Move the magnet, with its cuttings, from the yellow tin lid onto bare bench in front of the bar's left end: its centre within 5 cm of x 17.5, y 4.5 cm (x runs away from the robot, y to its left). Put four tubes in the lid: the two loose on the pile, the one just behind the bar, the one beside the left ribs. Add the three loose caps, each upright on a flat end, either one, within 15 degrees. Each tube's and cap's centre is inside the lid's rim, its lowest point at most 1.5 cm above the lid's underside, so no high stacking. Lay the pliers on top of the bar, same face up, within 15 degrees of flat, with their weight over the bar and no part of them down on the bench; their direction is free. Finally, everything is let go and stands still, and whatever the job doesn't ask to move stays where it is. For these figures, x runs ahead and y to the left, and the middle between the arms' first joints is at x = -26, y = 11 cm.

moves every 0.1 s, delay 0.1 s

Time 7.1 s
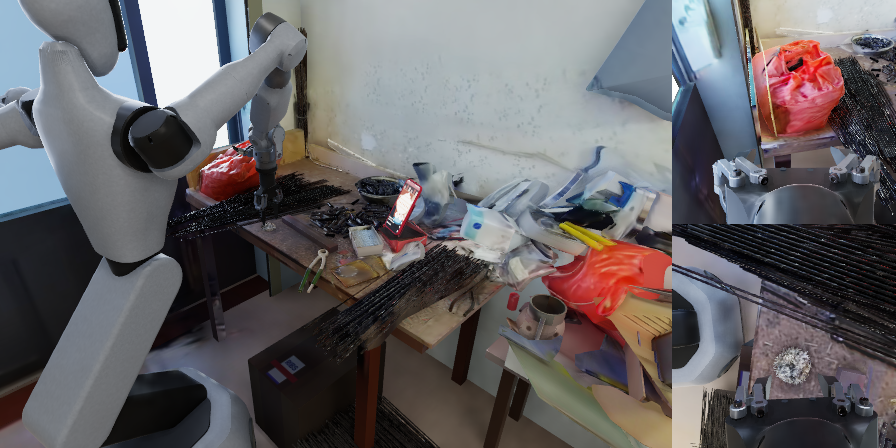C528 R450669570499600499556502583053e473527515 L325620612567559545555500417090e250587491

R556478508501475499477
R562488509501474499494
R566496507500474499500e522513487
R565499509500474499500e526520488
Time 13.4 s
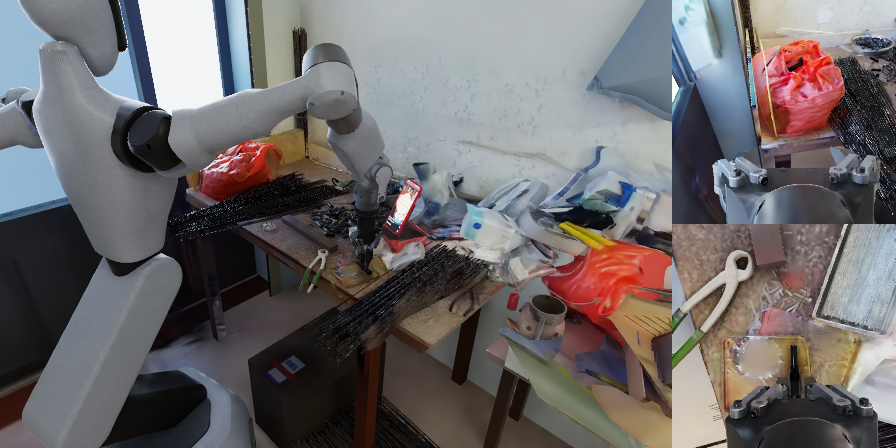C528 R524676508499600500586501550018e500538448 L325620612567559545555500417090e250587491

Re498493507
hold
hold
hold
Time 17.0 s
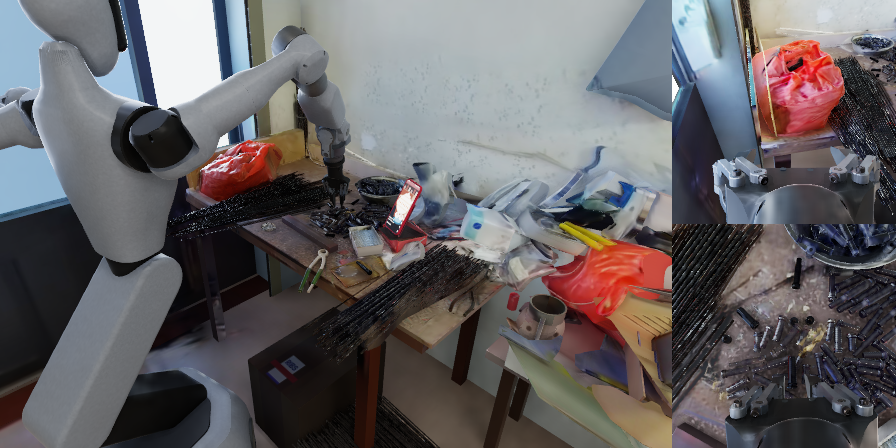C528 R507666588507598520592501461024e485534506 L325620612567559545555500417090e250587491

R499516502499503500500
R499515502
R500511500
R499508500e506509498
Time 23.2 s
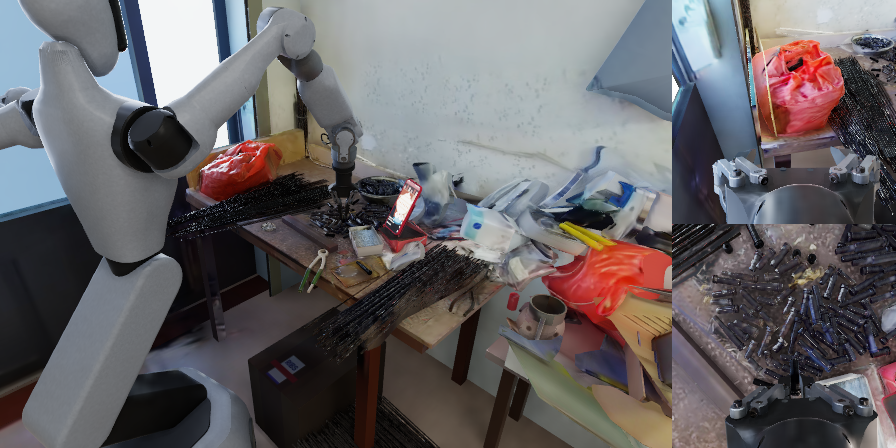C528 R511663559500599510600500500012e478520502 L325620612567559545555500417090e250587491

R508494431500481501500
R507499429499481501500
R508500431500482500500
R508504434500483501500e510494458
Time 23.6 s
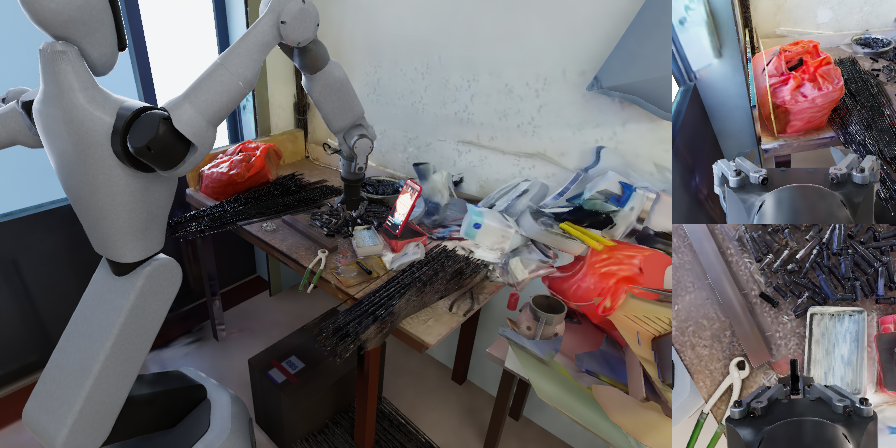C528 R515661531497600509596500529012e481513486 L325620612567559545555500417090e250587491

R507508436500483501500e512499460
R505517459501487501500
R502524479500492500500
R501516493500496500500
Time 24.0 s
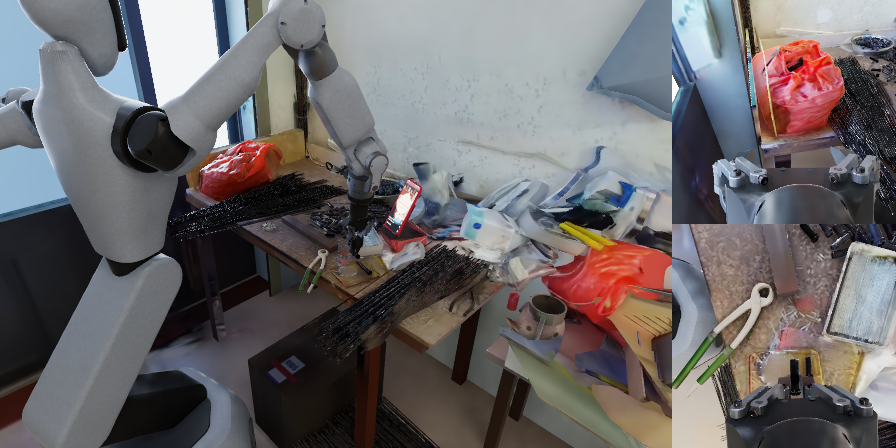C528 R517667510494599508587501549012e485513474 L325620612567559545555500417090e250587491

R501505498
R503499502
R503499502
R503499502
R503499502
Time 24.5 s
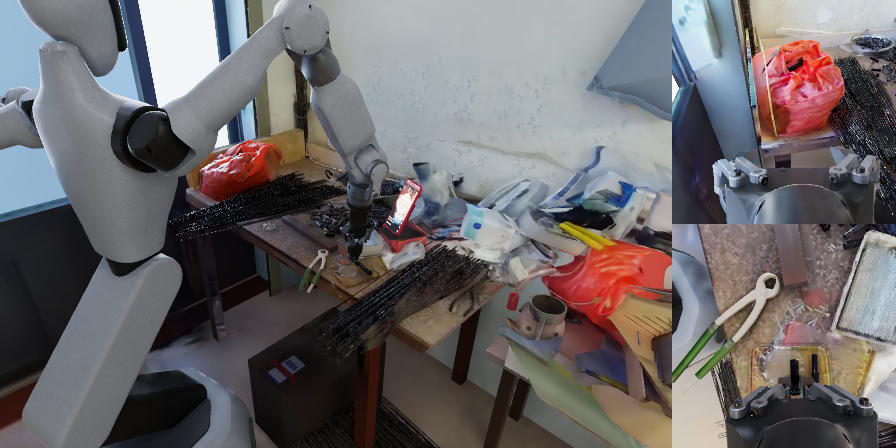C528 R517669508494599508586501551012e487515475 L325620612567559545555500417090e250587491

R502499501
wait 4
R500508500
R500517500
R499518500
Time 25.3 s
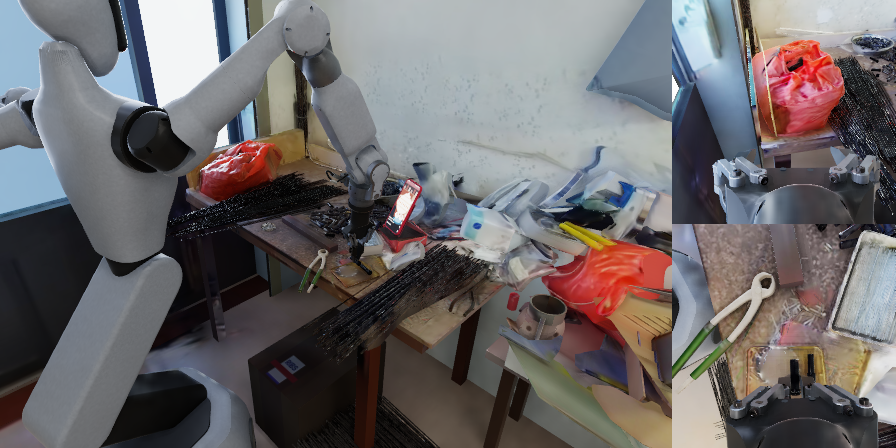C528 R517671509494599508586501551012e487516475 L325620612567559545555500417090e250587491

R499514500
R500507501
R499504500
R500502501500500500508
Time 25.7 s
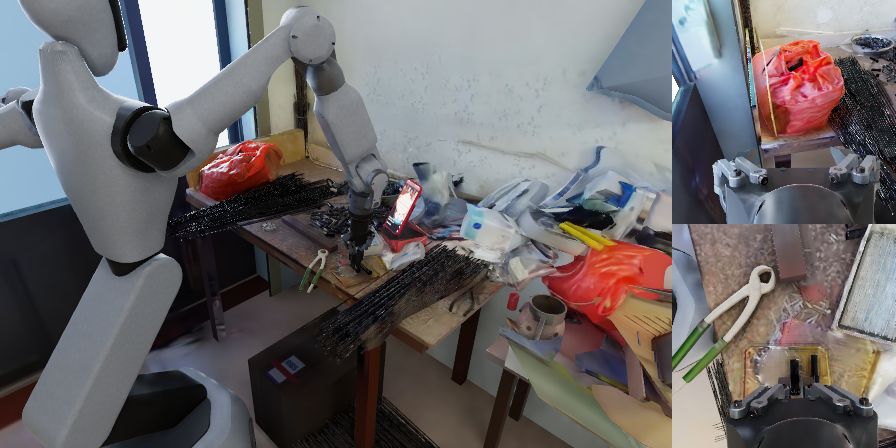C528 R517675508494599508586501551012e490520477 L325620612567559545555500417090e250587491

R499501501500500500508
R499501501500500500506
hold
hold
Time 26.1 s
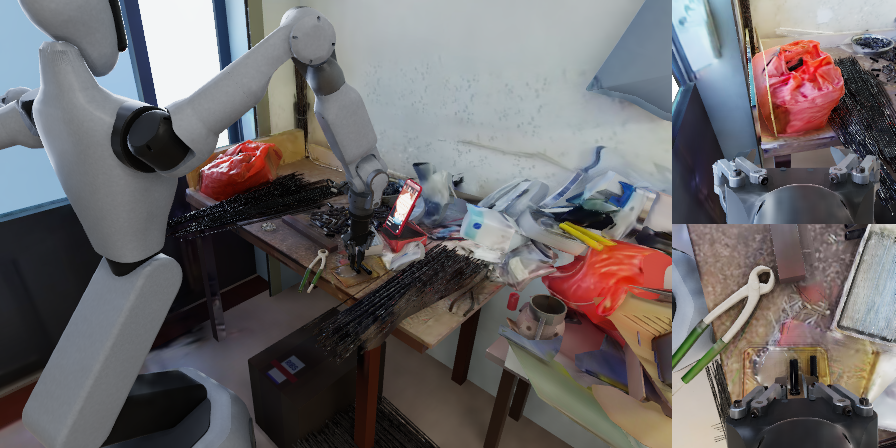C528 R517676509494599508586501551018e489520477 L325620612567559545555500417090e250587491

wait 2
R499486500
R499471501
R498464522501501499500
R494466541501503500500
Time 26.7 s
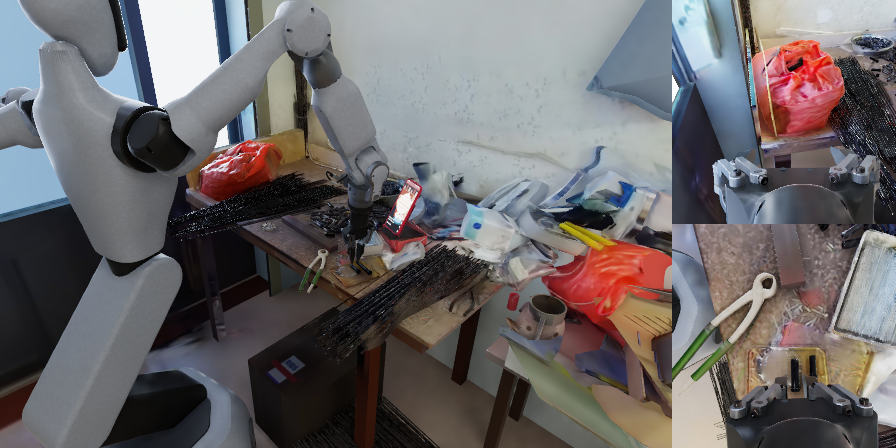C528 R517667511494600508587501549018e487516477 L325620612567559545555500417090e250587491

R489478558501502500507e493496513
R491488565501502499507e499506520
R487497568502502501505
R488499568
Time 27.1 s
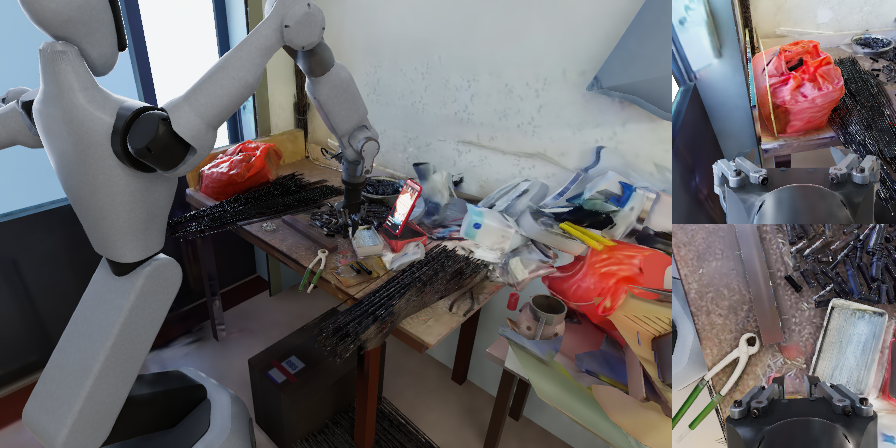C528 R513661532494599509589501546024e484514482 L325620612567559545555500417090e250587491

R490500566501502500500
R490499568
R490499567501502500500e497521533
R490499568502503500500e497523532
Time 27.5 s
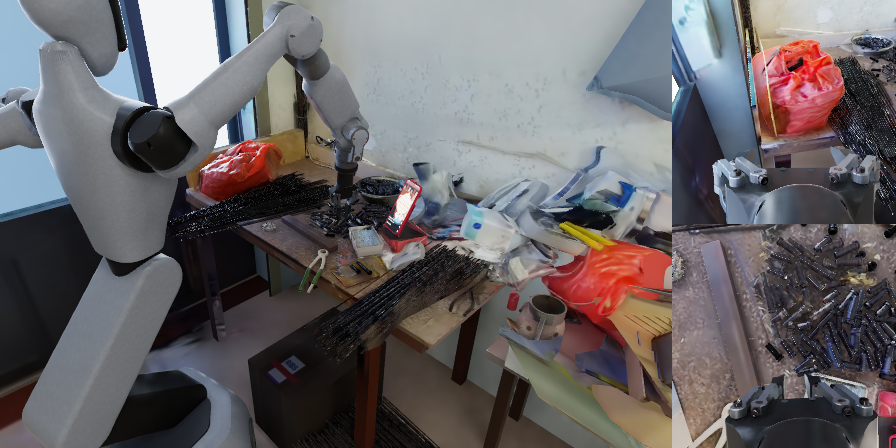C528 R508661558494599510590501543024e482521497 L325620612567559545555500417090e250587491

R489499569502503500500
R489499569502502500500
R490499569
R491500568501503500500
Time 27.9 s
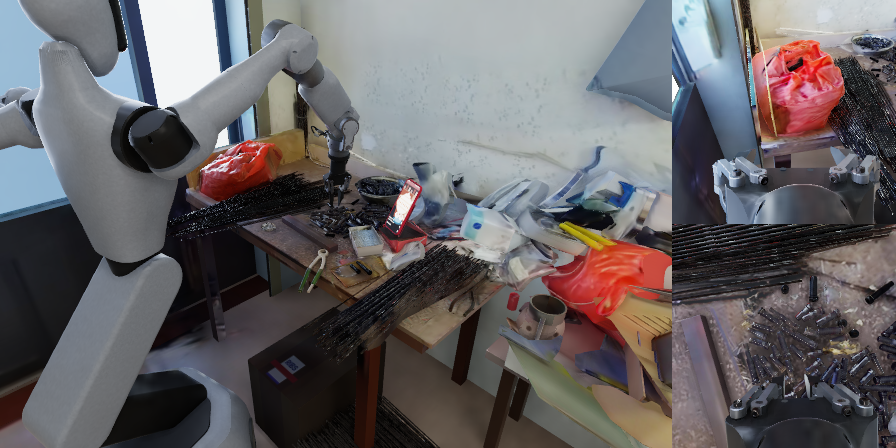C528 R503662585494599512592501540024e478531512 L325620612567559545555500417090e250587491

R491503566502503500500e487541535
R492506563502502500500e486546532
R496514543
R498519527502501499500
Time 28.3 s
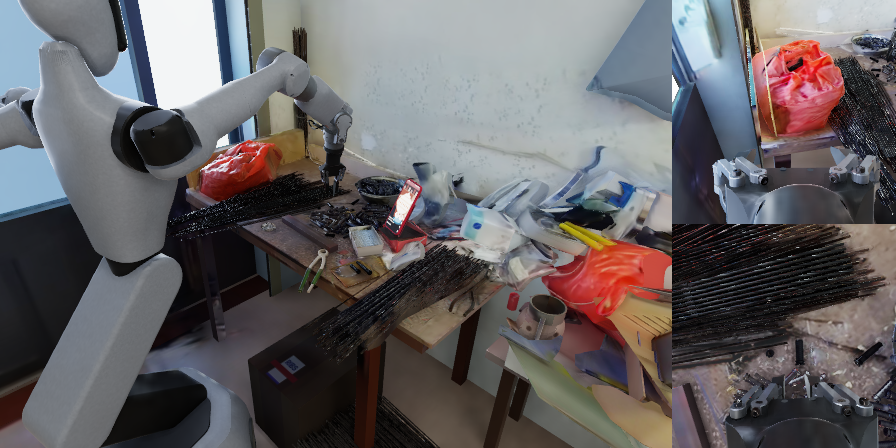C528 R499664608493599513593502537024e473546525 L325620612567559545555500417090e250587491

R503513509
R501504504
R501497503
R500498502
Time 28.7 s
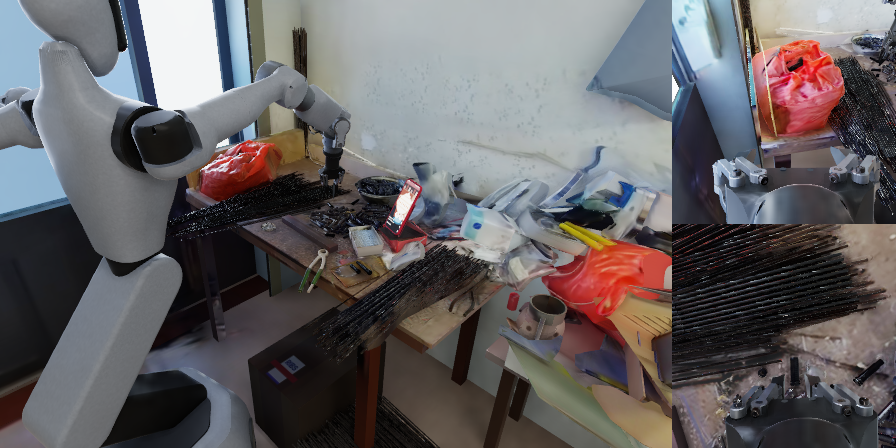C528 R499669612494599514593500536024e471553528 L325620612567559545555500417090e250587491

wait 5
R500507500
R500514500
R500519499
R500518500500499500500
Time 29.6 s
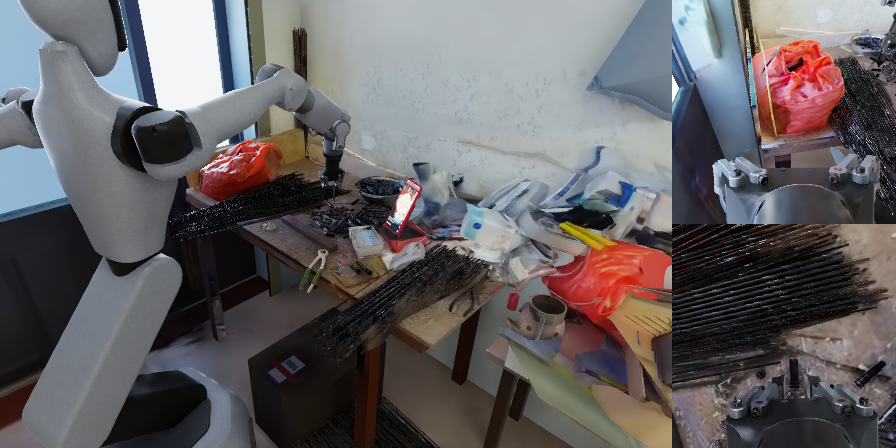C528 R499671613494599514593500536024e471555529 L325620612567559545555500417090e250587491

R501513501
R501510500
R501505500
R501503500
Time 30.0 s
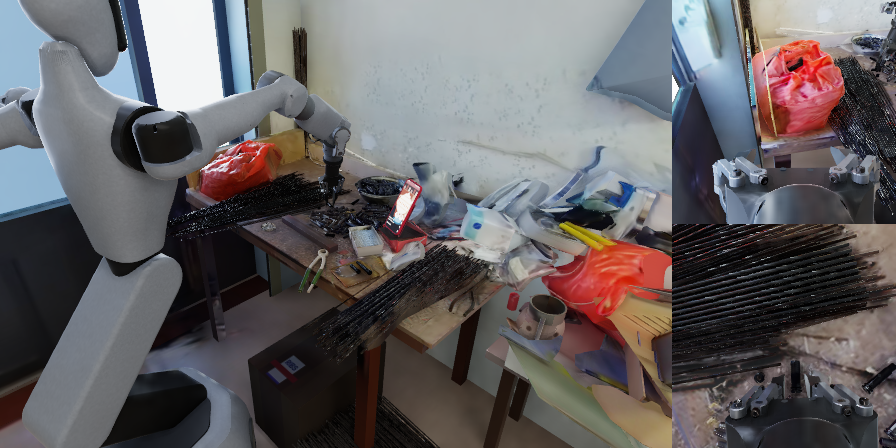C528 R499676613494599514593501536024e471559530 L325620612567559545555500417090e250587491

R501501500500500500485
R501502499500500500485
R501501499500500500489
hold
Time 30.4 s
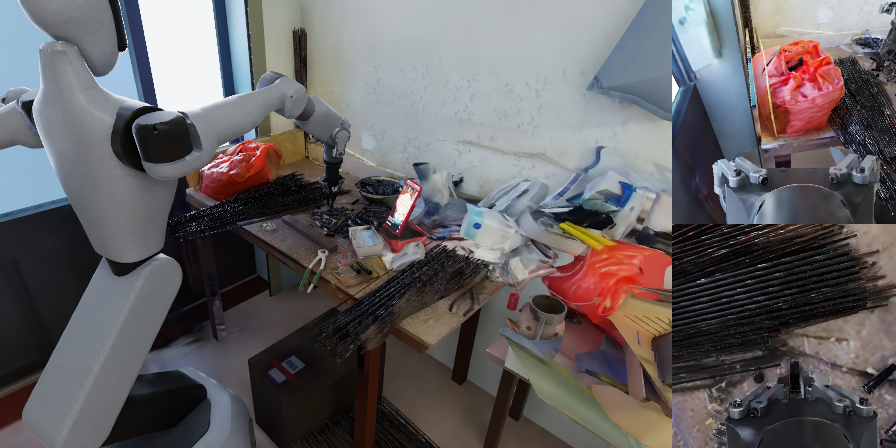C528 R499676613494599514593501536013e471559530 L325620612567559545555500417090e250587491

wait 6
R500486499
R500471499
R504461481500499500500
R507461461500498500500
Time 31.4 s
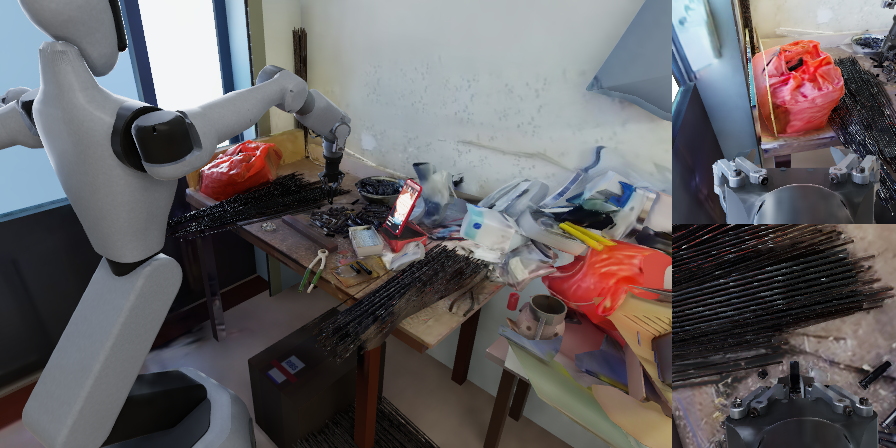C528 R499668611494599514593501537012e473550525 L325620612567559545555500417090e250587491

R508476440500497500500
R505489433499497500500
R503499427498497501500e523466451
R504500429499497501500e521472451
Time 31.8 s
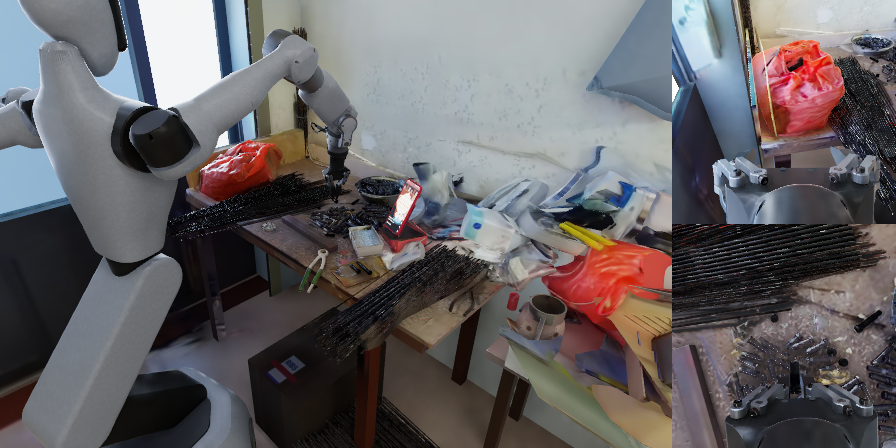C528 R503661589494599514592500540012e480533512 L325620612567559545555500417090e250587491

R504500431500497501500
R504499431
R505499431499498501500
R506499431499497501500
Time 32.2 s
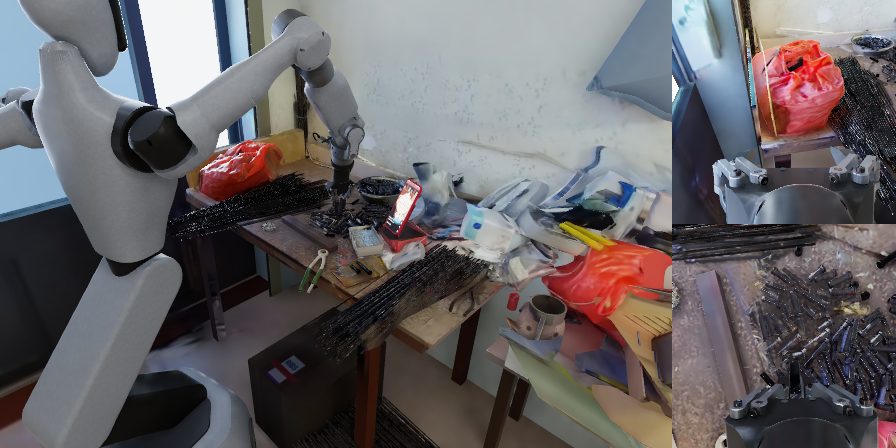C528 R506661562493599514590500544012e487524492 L325620612567559545555500417090e250587491

R507499431
R506499431500498500500e508491442
R506500432500497500500e507494440
R505500433
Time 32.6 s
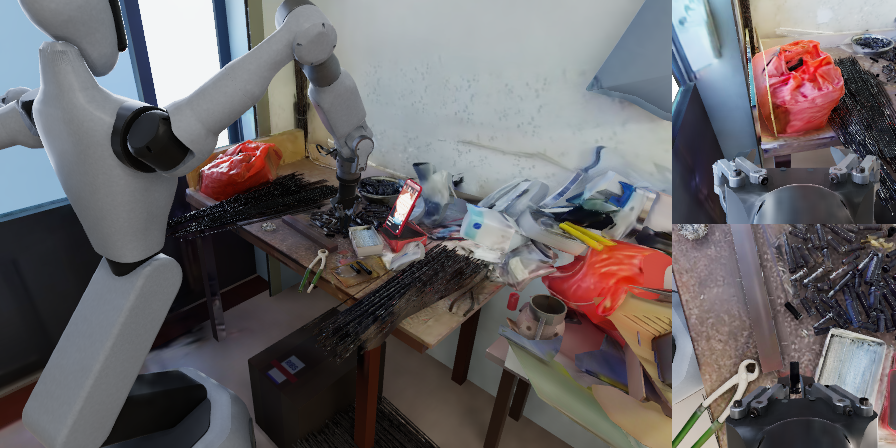C528 R510661534493599513588500548012e490519471 L325620612567559545555500417090e250587491

R506504436500499501500
R506508439500498501500
R504517459
R502522478e509515487
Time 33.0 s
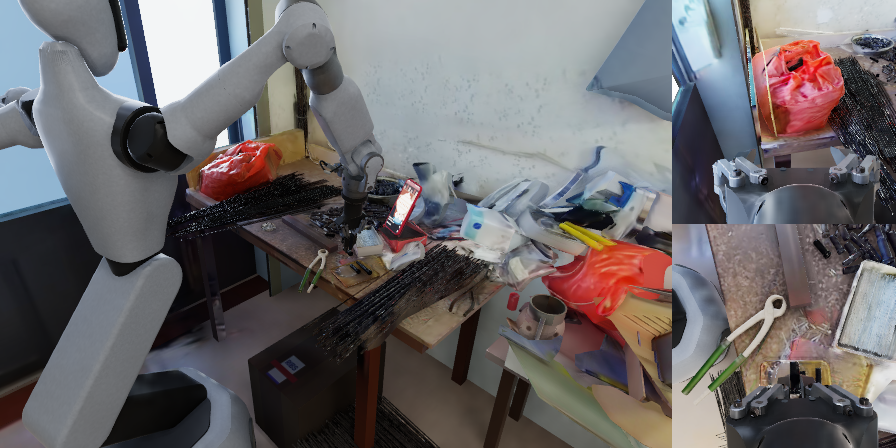C528 R512664510492599513586500551012e490518454 L325620612567559545555500417090e250587491

R500515492e507512494
R500505498
R503499502
R503499500
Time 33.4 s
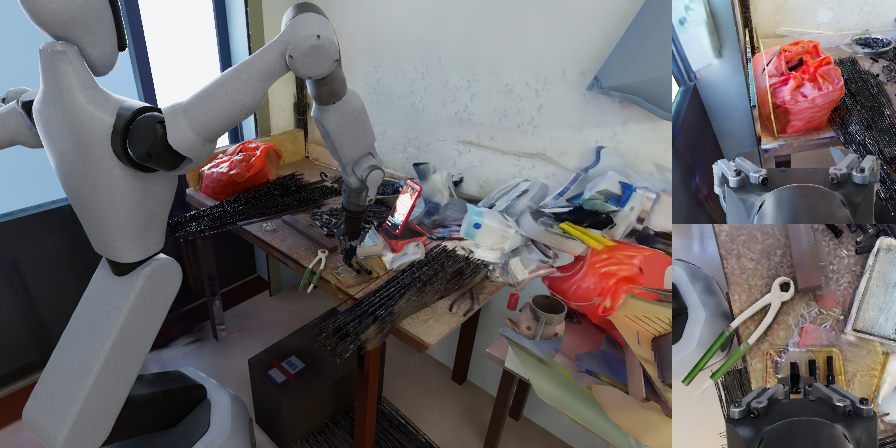C528 R512669506491599513586501550012e492521451 L325620612567559545555500417090e250587491

R503499500
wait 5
R500508500
R500516500
R499518499
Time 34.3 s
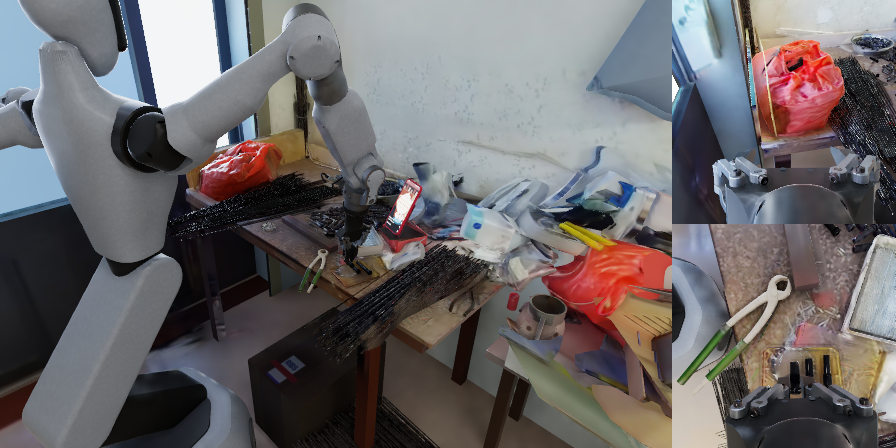C528 R513671506492599513586500550012e492522451 L325620612567559545555500417090e250587491

R499514500
R499508501
R499504500
R499501501500500500507
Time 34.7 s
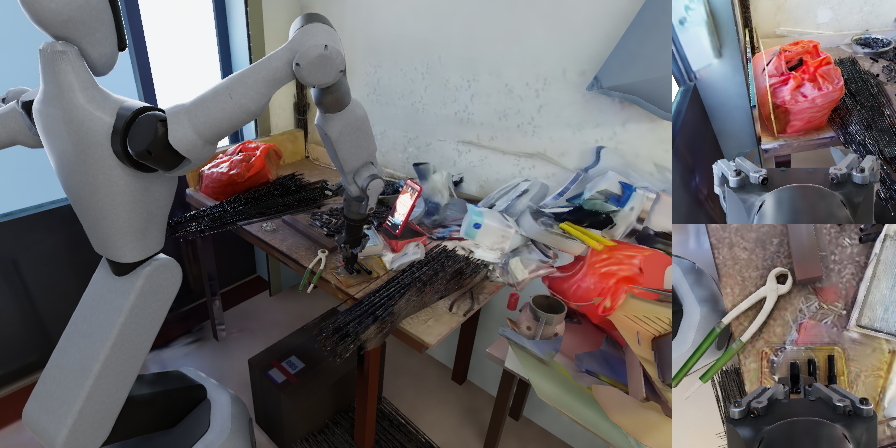C528 R513675506492599513586501550012e494525453 L325620612567559545555500417090e250587491

R499501501500500500507
R499501500500500500506
hold
hold
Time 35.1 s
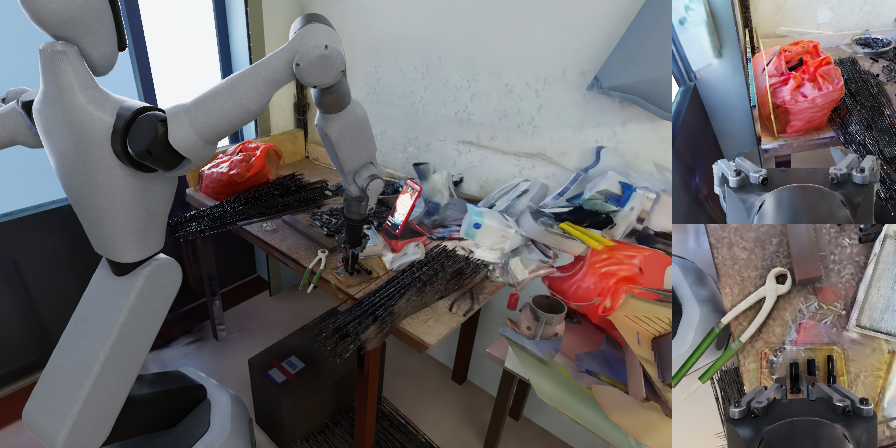C528 R513675506492599513586500550019e494524452 L325620612567559545555500417090e250587491

hold
R499486501
R499472502
R496465523
R491468540499500499500
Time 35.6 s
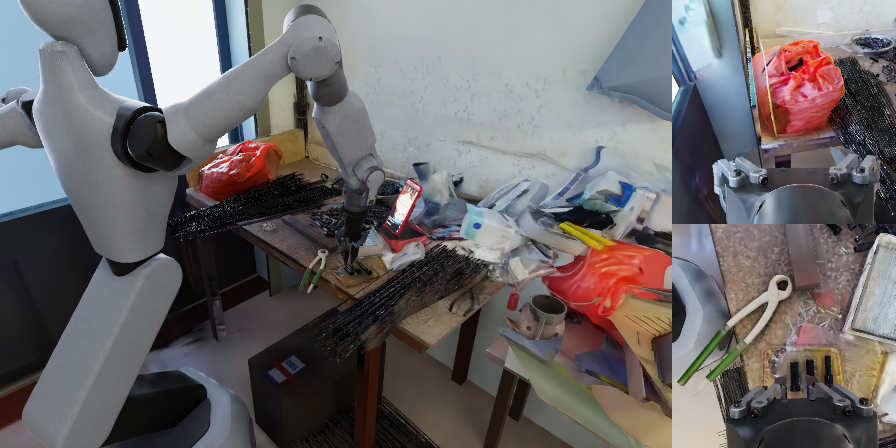C528 R512669507492599512587501550019e492522453 L325620612567559545555500417090e250587491

R486478557499500499507
R485490563499500499507e503505538
R485498565498500499505e504510545
R485499567
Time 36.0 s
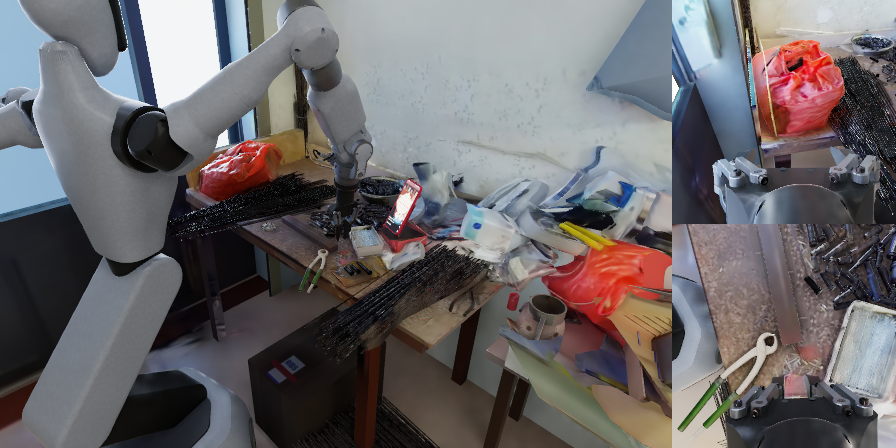C528 R507662529493599510587501549024e491519465 L325620612567559545555500417090e250587491

R485499568
R486500566499500499500
R486500566e484509561
R486499567499500499500e479510561
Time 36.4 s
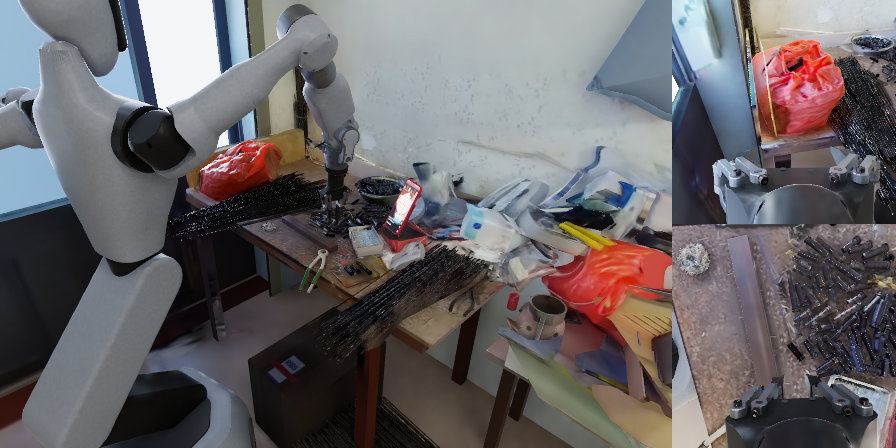C528 R501662555494599508587502549025e489523486 L325620612567559545555500417090e250587491

R488499566498500498500
R488499567
R487499568499500499500
R488499568
